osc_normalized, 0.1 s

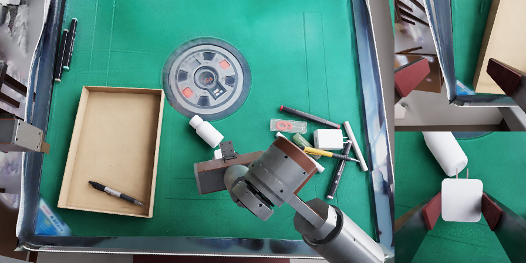R 459 -21 40, 33 7 -94, 21 -98 1, 48. L 467 424 111, 0 1 -100, 0 -100 -1, 84. Camera 350 26 763, 24 3 -97, 2 -100 -2

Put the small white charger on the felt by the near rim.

[-0.128, 0.091, 0.026, 0.000, 0.000, 0.000, 0.89, 0.000, 0.000, 0.000, 0.000, 0.000, 0.000, -1.00]
